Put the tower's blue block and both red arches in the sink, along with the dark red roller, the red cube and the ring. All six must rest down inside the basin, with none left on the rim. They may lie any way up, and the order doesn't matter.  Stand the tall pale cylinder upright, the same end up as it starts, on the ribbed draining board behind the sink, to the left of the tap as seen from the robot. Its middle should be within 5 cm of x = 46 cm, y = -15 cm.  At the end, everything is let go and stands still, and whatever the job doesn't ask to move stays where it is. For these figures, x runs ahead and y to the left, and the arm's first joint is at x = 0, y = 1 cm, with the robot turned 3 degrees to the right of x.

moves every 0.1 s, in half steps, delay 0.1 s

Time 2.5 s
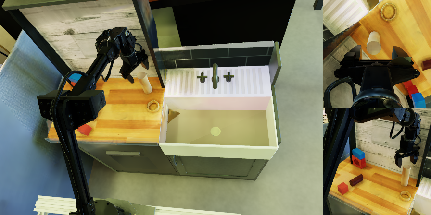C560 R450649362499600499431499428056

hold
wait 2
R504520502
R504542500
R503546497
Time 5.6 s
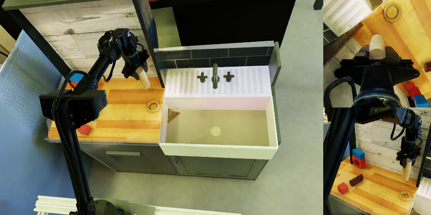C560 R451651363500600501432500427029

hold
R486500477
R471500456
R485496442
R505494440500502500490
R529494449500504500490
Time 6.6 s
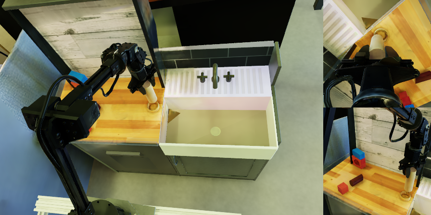C560 R459649348500600500428500430029

R569510507499504502490
R567516517497506501490
R564520524497506501490
R556520536
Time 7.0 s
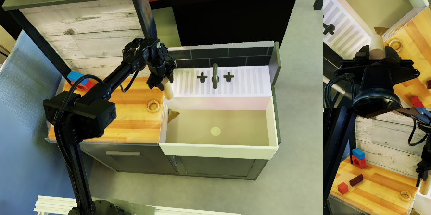C560 R474649351500600501426501433029

R550522542497502501490
R528520527
R520522525497502501490
R518518529
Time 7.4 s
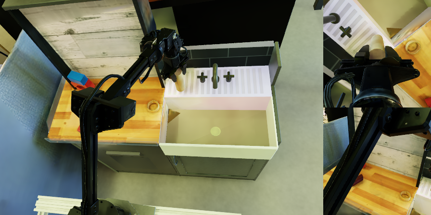C560 R481651358500600500425500434029

R520520530
R514522519497502501490
R509524510
R504526506
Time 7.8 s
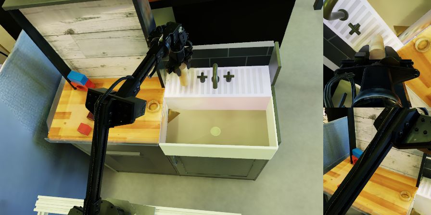C560 R484652363500600501424500435029

R500526504
R500526504
R502524505
R502522505
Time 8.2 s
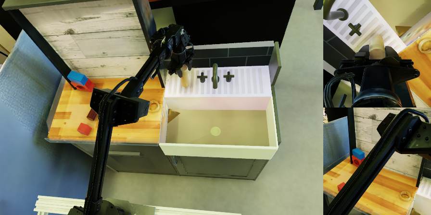C560 R485656364500600500424500435029

R502524505
R501518503
R500512500500500500527
R497508501500500500527
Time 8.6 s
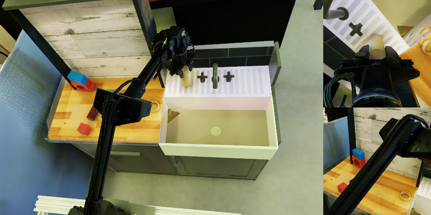C560 R485658365500600500424500435031

R498508499497500501522
R498508499
R497508501
R496508498
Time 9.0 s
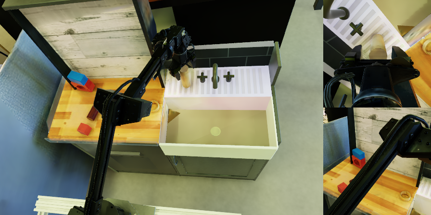C560 R485658365500600500424500435054

R498506499
R498504499
hold
hold
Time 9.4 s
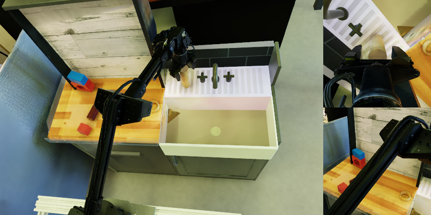C560 R485659365499600500424499435054

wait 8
R501472498501500498500
R503446499
R495438485503498499500
R490434477507496499500
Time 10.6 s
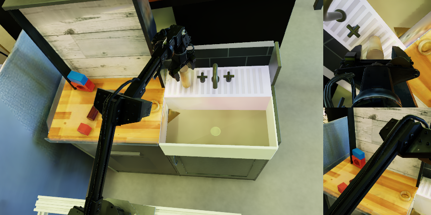C560 R485655363499600497424497435054

R473442465505496498500
R462454461
R455458458502496501500
R454458459
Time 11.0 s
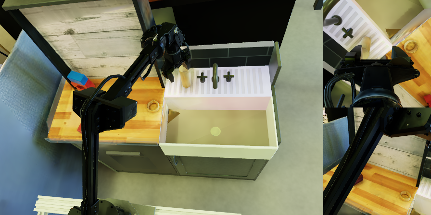C560 R480645354499600498424498435054

R442466468504496500500
R434474475506498500500
R425484487507496503500
R422488494508494506500
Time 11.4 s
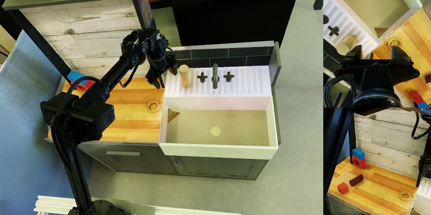C560 R469642348500600500425500434054

R422494500508496508500
R420498506508496508500
R420502510510496508500
R421502513510496508500
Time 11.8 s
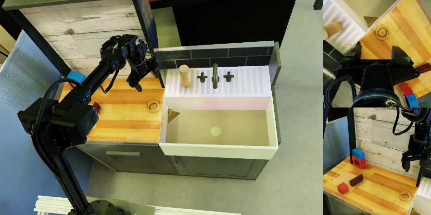C560 R455642349496600504425500434054

R422502516510496508500
R421504517509496510500
R423504520509496510500
R425502523509496510500
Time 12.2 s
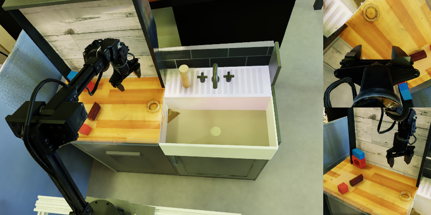C560 R444643352492599509426500433054

R426504522509498510500
R424502523511498511500
R422504522509496510500
R423502525509496510500
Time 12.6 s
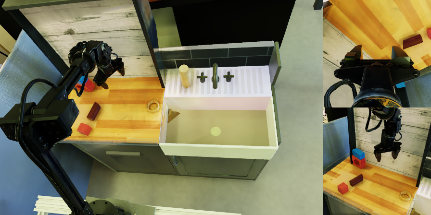C560 R431644356486598515426500433054

R424500527511496511500
R423502525509498510500
R423502525509498510500
R423504525509496510500
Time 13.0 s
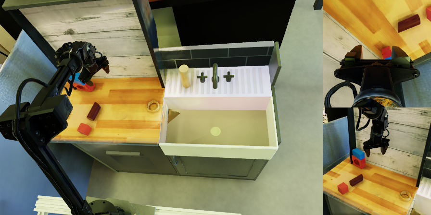C560 R418644361481596521427500432054

R449502514506496507500
R456504512504498506500
R455502516506500507500
R453502515506498507500
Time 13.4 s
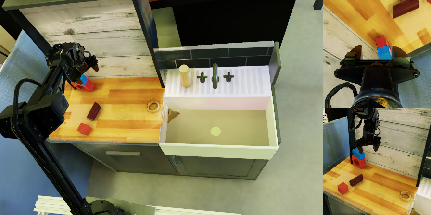C560 R409645365477594524427500431054

R465502507
R471504508
R475504509504500506500
R475504509505500504500
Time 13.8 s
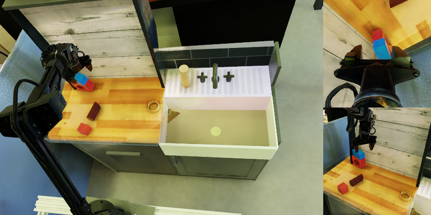C560 R403646367476593526428500431054

R478506506
R478504506
R480504507503498503500
R480504507
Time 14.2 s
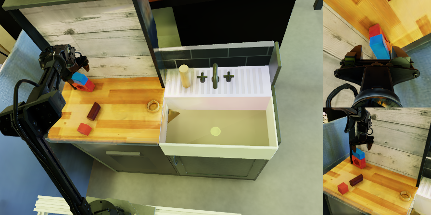C560 R400648368474593527428500431054

R482502506
R488500504
R491498501
R493498501
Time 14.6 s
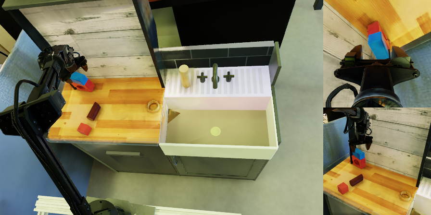C560 R398648369474593527428500430054

R494498500
R494498500
R495498502
R497498501
hold
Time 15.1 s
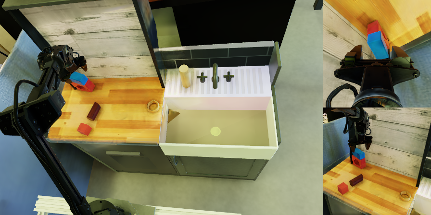C560 R398648369474592528428500430054

hold
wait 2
R491520505501500503500
R486538514
R487544510
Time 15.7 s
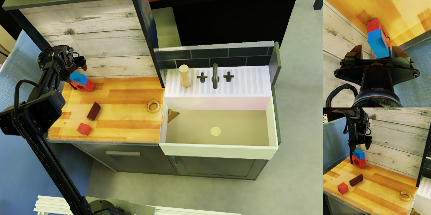C560 R396651371472591529427500431054

R491538507
R491526505
R493518506
R497510503500498500460
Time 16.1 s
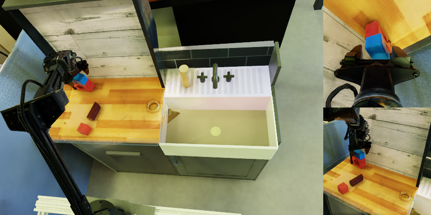C560 R395656372472592529427500431054

R497504501500498500460
R499502502502498501460
R500502500503498499471
R500500500501498498472
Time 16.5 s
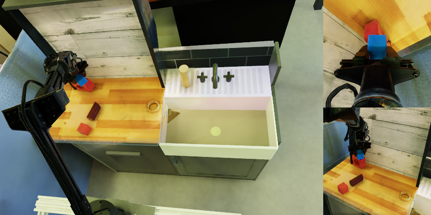C560 R394657372472591530427500431029

R501502498498498499472
R510488496499500497490
R517476496
R518458492
R518440494500502500490
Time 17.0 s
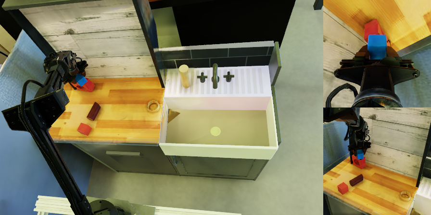C560 R394655371471592528428499431029

R512454496
R513478501
R513494501
R511496500
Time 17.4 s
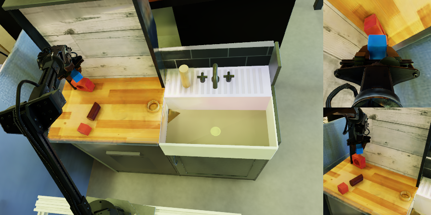C560 R394649371470591529428499430029

R511496500
R511496500
R508496501
R504496500
hold
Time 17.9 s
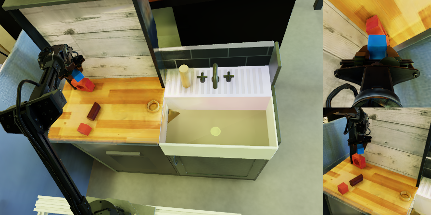C560 R396649371471591529428499431029

hold
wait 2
R527502492501504498490
R553506483500508496490
R569504479498512495490
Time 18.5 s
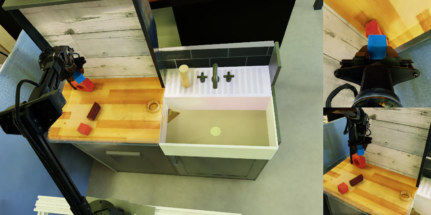C560 R400650368473593527426498433029

R572502478496516494490
R570502477496516494490
R567502478496514494490
R568506476492516494490
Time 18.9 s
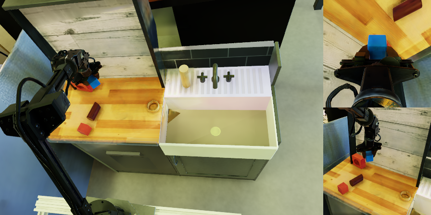C560 R413651363480595525420499440029

R569508474490520494490
R569508474490520494490
R569506474492520494490
R569506474490522494490
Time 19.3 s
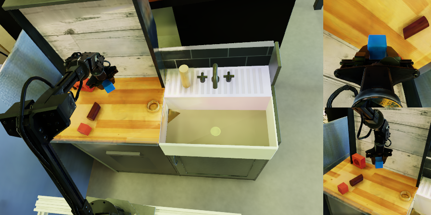C560 R427653358488597521413500451029

R571508475490522494490
R569508474491522496490
R570510472491522496490
R570510472491522496490
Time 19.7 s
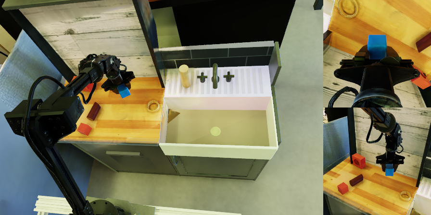C560 R438654353494599516407500463029

R570510472492522499490
R570510472496522498490
R569512470496522498490
R566518471497522501490
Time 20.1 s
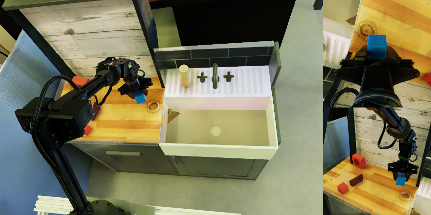C560 R451657347497599510403499477029

R564522470499522502490
R562526469499522502490
R562530469500522500490
R563536474500522500490
